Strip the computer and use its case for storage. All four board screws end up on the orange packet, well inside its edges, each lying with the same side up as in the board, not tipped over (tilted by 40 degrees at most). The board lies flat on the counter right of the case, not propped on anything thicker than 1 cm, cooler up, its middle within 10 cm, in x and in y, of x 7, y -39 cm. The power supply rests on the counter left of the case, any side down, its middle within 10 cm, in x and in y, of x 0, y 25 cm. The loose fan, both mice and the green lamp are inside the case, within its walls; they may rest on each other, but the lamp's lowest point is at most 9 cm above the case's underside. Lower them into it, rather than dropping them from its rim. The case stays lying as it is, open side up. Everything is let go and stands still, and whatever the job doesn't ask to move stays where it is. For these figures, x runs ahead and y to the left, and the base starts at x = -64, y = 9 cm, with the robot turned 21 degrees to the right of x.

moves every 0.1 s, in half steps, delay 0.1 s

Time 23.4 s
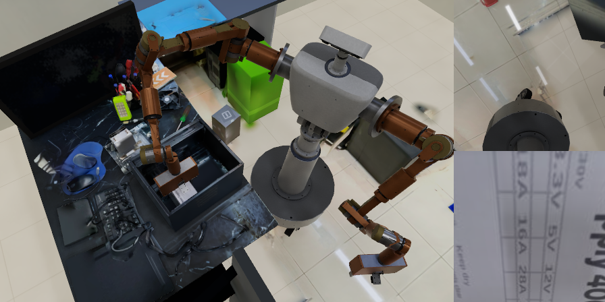C559 R454780373501600501419501441081e429677447 L623799295493599489401492494084e635800344 E500547

R546498541
R541498541
R516496541
R490494540
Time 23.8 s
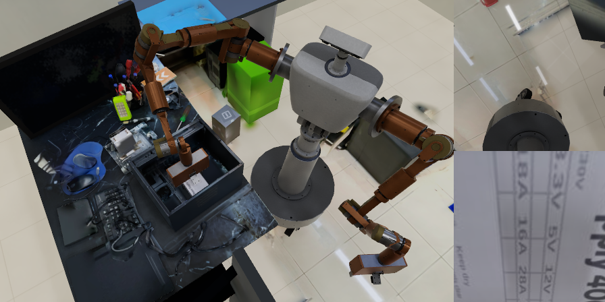C559 R463780382501600502420502441081e428673450 L623799295493599489401492494084e635801344 E500547

R486474528
R492456516
R496426505
R499402498
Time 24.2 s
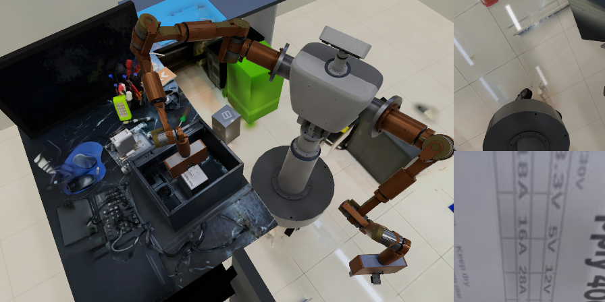C559 R461773388501600502419502441081e426669457 L623800295493599489401492494084e635801344 E500547

R500390497
R500386497
R500384497
R500384497
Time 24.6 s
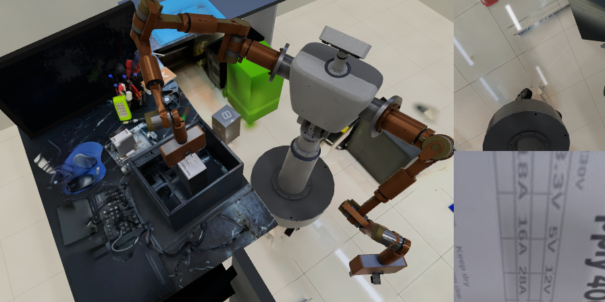C559 R461750388501600502419502441081e429660462 L623800295493599489401492494084e635801344 E500547

R505384496
R508384497
R544410482
R580436470
